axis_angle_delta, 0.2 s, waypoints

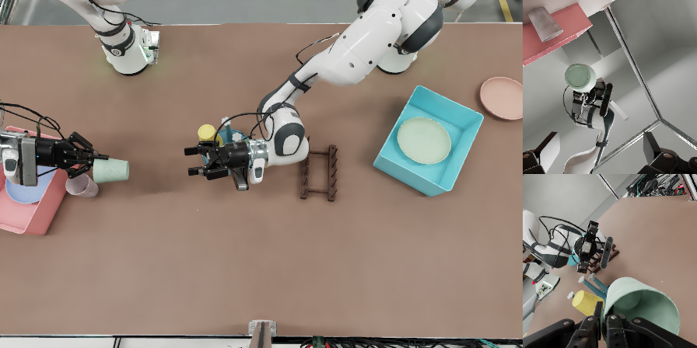R 533 -431 241, -3 92 -39, 75 -24 -62, 5. L 541 -201 242, 22 -95 22, 83 30 46, 86. Camera 866 22 1032, -34 -2 -94, -1 100 -2

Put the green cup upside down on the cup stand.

right position: 0.4 4.7 1.0; rotation: 0.77 -0.34 0.54 12.9; gripper: 0.0
left position: 0.5 -0.8 -1.3; rotation: 0.24 -0.96 0.15 2.6; gripper: 8.6
